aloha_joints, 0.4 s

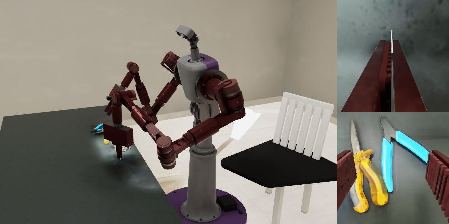R joints 141 -92 -91 -122 0 127 -2, 503 -257 109, 58 4 -82, 7 -100 0, 51. L joints 9 81 -23 -89 -69 108 73, 514 146 20, -1 0 -100, -56 83 0, 0. Base. Camera 761 1707 820, -29 -89 -34, -95 31 0
[0.153, 1.405, -0.406, -1.559, -1.206, 1.888, 1.282, 0.00, 2.464, -1.601, -1.580, -2.135, 0.007, 2.216, -0.039, 0.55, 0.000, 0.000, 0.000]

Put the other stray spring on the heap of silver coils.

[0.153, 1.408, -0.404, -1.551, -1.202, 1.880, 1.287, 0.00, 2.464, -1.601, -1.580, -2.135, 0.007, 2.216, -0.039, 0.54, 0.000, 0.000, 0.000]
